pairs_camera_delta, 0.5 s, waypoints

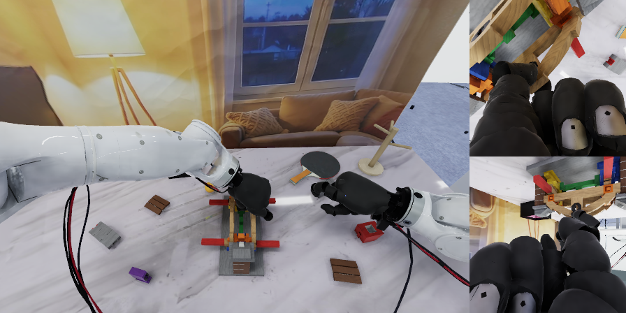R 208 108 494, -61 50 62, 38 86 -33, 18, tips -52 -117 189, -41 -141 197, -50 -116 104, -25 -109 113, -14 -106 107. L 52 144 546, 2 73 69, 100 0 -3, 8, tips -14 128 204, -5 132 198, -23 116 122, -2 109 119, 11 106 112. Camera 619, -2 -72 -69

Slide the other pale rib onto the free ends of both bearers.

R: position x=+0 y=+0 z=+0 grip=+2 thumb thumb_x=+0 thumb_y=+0 thumb_z=+0 index index_x=+0 index_y=+0 index_z=+0 little little_x=+0 little_y=+0 little_z=+0 | L: position x=-8 y=+0 z=+1 rotation rx=+0.0 ry=-0.1 rz=+0.0 grip=-8 thumb thumb_x=+0 thumb_y=+0 thumb_z=+0 index index_x=+0 index_y=+0 index_z=+0 little little_x=+0 little_y=+0 little_z=+0
